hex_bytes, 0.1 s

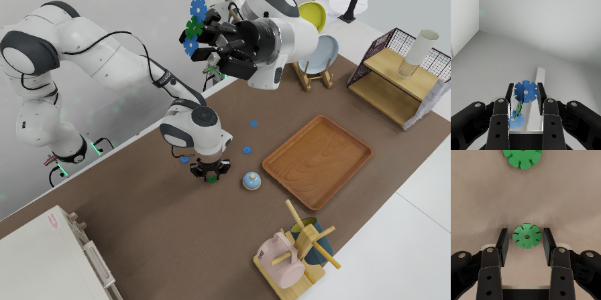R -56 944 509, 1 100 0, 99 -1 13, 42. L -48 275 370, -66 -43 -62, 54 30 -79, 32. Camera 957, 0 83 55, 100 1 0

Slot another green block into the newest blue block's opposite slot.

800800800800800800852800800800800800800FF0
